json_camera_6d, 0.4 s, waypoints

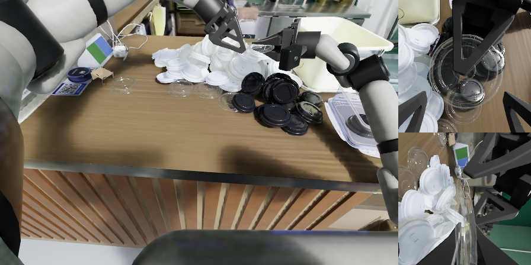R 146 -220 495, -88 -20 43, -12 -79 -61, 10. L 102 -226 493, 73 56 39, -10 66 -75, 82. Base. Camera 373, 1 -70 -72
{"right": {"position": [0.146, -0.220, 0.495], "rotation": [-0.460, 0.586, -0.667, -0.125, -0.786, -0.605], "gripper": 0.010}, "left": {"position": [0.102, -0.226, 0.493], "rotation": [0.673, -0.507, -0.539, -0.100, 0.659, -0.745], "gripper": 0.082}, "base": [0.000, 0.000, 0.000]}

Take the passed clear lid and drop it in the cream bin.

{"right": {"position": [0.244, -0.266, 0.505], "rotation": [-0.725, 0.212, -0.656, 0.088, -0.915, -0.393], "gripper": 0.009}, "left": {"position": [-0.042, -0.228, 0.516], "rotation": [0.711, -0.654, -0.256, 0.333, 0.634, -0.698], "gripper": 0.083}, "base": [0.000, 0.000, 0.000]}
